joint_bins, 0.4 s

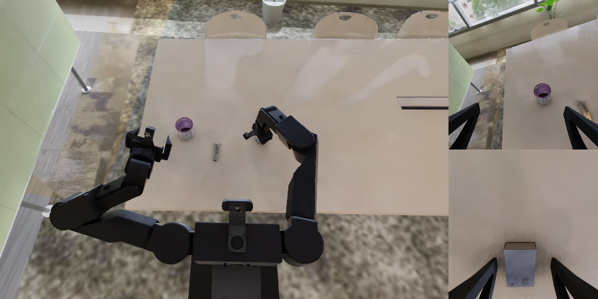R joints -89 10 112 -41 -28 73 12, 575 -134 13, 2 0 -100, 90 43 2, 58. L joints 102 -75 -59 142 68 44 -80, 340 295 422, 95 -2 -32, -12 -94 -32, 100. Camera -128 15 1173, 48 3 -88, 2 -100 -2

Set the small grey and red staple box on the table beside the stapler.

124 129 127 127 126 131 128 131 128 128 128 128 128 128 128 253
